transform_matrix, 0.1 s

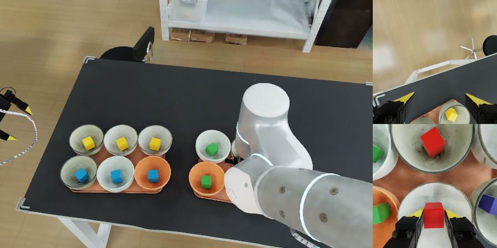R 511 -136 60, 1 1 -100, -9 -100 -1, 29. L 562 553 174, 25 -7 -97, 93 -25 26, 84. Camera 89 -15 940, 57 7 -82, 13 -99 0
right matrix: 0.996 -0.091 0.007 0.511 -0.091 -0.996 0.009 -0.136 0.007 -0.009 -1.000 0.060; gripper: 0.029
left matrix: 0.262 0.932 0.249 0.562 0.965 -0.253 -0.068 0.553 -0.001 0.258 -0.966 0.174; gripper: 0.084

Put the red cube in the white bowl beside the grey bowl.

right matrix: 0.996 -0.089 0.001 0.509 -0.089 -0.996 0.004 -0.137 0.000 -0.004 -1.000 0.044; gripper: 0.000
left matrix: 0.263 0.932 0.249 0.562 0.965 -0.254 -0.069 0.553 -0.002 0.258 -0.966 0.173
